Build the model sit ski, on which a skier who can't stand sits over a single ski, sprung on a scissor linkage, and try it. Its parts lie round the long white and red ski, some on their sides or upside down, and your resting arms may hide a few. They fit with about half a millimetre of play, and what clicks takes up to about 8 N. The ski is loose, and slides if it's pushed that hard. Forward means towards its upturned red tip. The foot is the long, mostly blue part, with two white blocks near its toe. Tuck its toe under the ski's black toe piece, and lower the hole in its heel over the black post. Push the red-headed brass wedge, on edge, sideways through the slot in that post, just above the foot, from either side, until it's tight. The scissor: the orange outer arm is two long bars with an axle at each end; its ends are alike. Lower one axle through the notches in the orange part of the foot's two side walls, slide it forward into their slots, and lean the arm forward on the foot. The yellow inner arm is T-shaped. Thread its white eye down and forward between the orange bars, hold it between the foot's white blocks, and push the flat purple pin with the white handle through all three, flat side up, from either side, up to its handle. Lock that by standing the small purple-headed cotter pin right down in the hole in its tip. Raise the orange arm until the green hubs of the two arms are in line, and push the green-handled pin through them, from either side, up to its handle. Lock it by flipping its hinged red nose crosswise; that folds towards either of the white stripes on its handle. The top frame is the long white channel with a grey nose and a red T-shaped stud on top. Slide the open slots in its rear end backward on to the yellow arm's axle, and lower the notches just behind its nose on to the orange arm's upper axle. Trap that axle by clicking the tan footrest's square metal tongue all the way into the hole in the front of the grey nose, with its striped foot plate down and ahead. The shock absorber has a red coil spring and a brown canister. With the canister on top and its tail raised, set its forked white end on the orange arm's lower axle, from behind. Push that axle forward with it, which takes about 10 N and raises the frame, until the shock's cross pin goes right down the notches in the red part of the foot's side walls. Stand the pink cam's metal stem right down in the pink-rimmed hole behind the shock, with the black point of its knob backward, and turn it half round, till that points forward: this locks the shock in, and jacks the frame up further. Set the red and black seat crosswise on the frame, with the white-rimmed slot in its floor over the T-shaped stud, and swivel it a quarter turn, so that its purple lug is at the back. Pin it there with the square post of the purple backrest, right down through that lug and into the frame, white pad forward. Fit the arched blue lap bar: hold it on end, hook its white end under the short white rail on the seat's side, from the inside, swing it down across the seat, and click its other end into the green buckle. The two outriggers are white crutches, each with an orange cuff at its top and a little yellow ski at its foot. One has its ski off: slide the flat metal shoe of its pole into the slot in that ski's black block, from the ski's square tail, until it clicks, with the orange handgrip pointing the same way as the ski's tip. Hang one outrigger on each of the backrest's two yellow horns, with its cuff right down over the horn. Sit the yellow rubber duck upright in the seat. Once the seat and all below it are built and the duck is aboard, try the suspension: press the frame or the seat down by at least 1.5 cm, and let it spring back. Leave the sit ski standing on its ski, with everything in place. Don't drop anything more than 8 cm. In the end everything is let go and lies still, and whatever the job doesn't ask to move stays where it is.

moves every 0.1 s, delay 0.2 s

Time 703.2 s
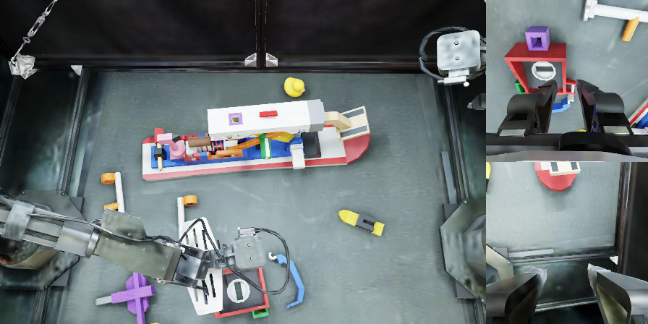C569 R584644335492598520495519402039 L483695270527596506479500598023

L501505499
L500502498
hold
hold
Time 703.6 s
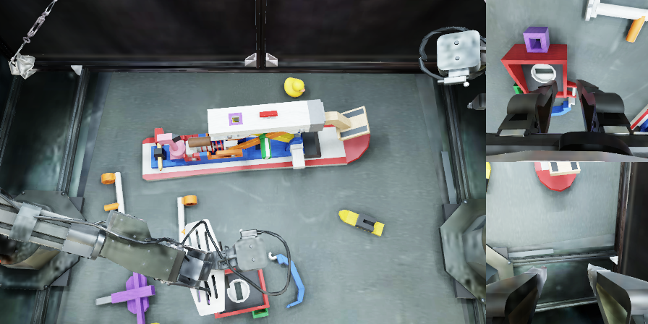C569 R584644335492598520495519402039 L483697270527596506479500598023

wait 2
L502508499
L505514500
L505517501
L504514501
